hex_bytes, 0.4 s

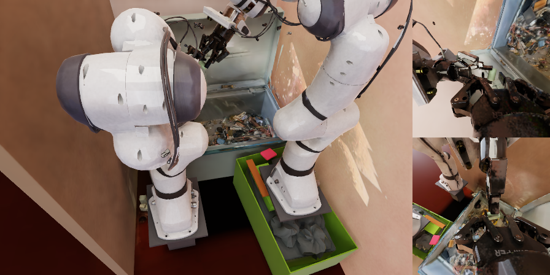R -13 579 889, -57 72 -39, -66 -12 74, 39. L -25 579 878, 63 44 64, -41 89 -20, 45. Camera 1138, 0 76 65, 100 1 0

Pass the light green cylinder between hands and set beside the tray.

81381280680080D7F3FE88018008848008008007C7
